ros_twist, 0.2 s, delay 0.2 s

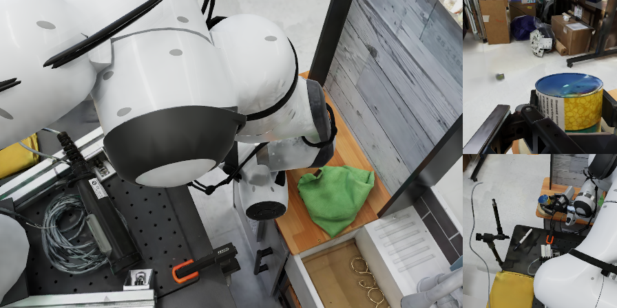R 544 235 65, 29 90 -33, 95 -31 0, 64. Camera 297 -308 923, 16 43 -89, 94 -34 0

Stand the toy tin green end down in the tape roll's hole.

twist: {linear: {x: -0.003, y: -0.015, z: -0.024}, angular: {x: 0.27, y: -0.09, z: 0.00}}
gripper: {position: 0.024}
